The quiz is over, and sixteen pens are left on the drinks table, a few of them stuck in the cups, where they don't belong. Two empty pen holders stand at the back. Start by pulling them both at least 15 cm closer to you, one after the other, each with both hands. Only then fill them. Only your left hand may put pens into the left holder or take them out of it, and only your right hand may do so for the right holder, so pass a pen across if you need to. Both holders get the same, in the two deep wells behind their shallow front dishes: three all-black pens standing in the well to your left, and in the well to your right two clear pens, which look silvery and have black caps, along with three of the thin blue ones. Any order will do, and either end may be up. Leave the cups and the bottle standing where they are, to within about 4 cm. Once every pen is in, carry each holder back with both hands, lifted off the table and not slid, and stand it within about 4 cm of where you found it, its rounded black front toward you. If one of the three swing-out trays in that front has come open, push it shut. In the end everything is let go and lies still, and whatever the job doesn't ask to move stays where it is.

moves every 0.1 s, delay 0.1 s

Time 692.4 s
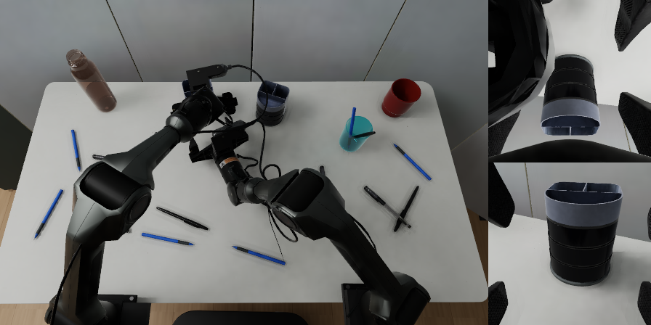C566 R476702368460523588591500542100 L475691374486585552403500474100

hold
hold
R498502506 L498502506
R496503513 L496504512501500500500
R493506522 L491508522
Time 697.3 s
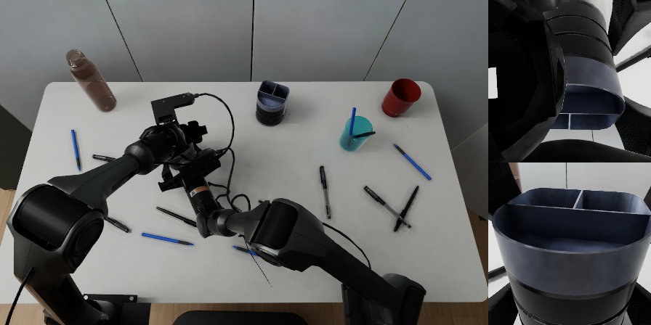C566 R457702347458524587590500544080 L457692353485585551404500471081

R504502496503502500500 L501500496
R503504497503502500500 L501502497
R503505497503502500500 L501503497
R504502499 L502501499
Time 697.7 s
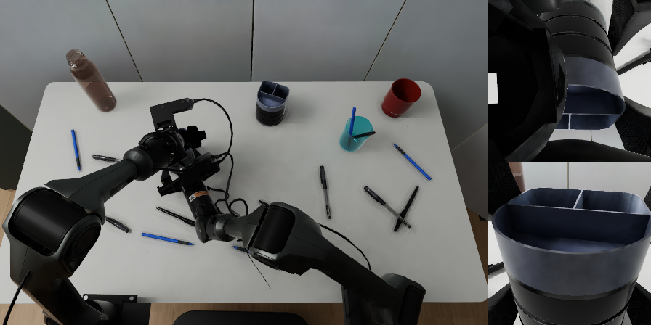C566 R457703345458524587590500543080 L457693351485584552404501472081

R503503500 L502501501501502500500
R503504501 L502502502
R503505501 L503504502
R503504501 L502503502
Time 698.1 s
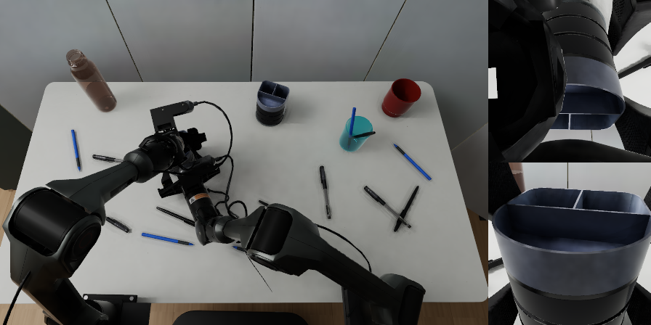C566 R457704344458524588590499543080 L457695351486584552404501472081

R503503501 L502502502
R502502501 L502501502
R502501502 L501500502
R503501502 L501500502
